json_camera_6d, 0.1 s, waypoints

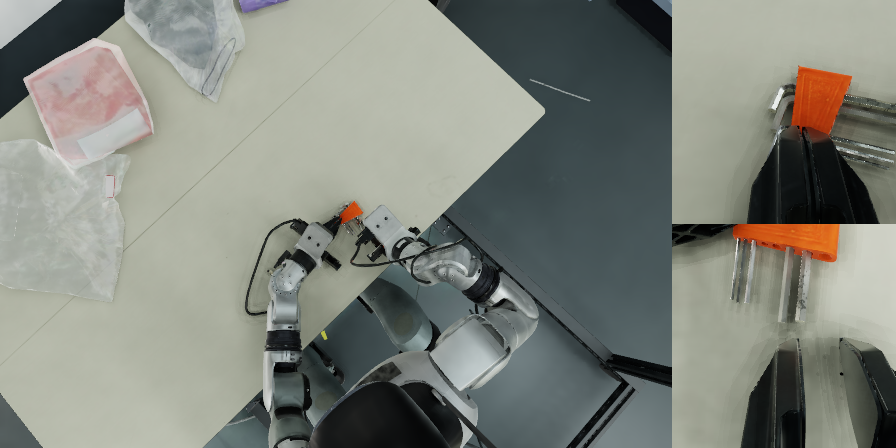R 81 15 893, -40 -32 86, 73 -68 9, 17. L 2 -5 896, 58 -68 46, 79 60 -11, 0. Camera 900, -1 -15 -99
{"right": {"position": [0.081, 0.015, 0.893], "rotation": [-0.555, -0.660, -0.507, 0.728, -0.680, 0.090], "gripper": 0.017}, "left": {"position": [0.002, -0.005, 0.896], "rotation": [0.200, -0.424, -0.883, 0.793, 0.599, -0.108], "gripper": 0.000}}

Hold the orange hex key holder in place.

{"right": {"position": [0.082, 0.016, 0.896], "rotation": [-0.551, -0.662, -0.508, 0.733, -0.675, 0.085], "gripper": 0.016}, "left": {"position": [0.003, -0.001, 0.902], "rotation": [0.194, -0.420, -0.887, 0.793, 0.599, -0.111], "gripper": 0.000}}
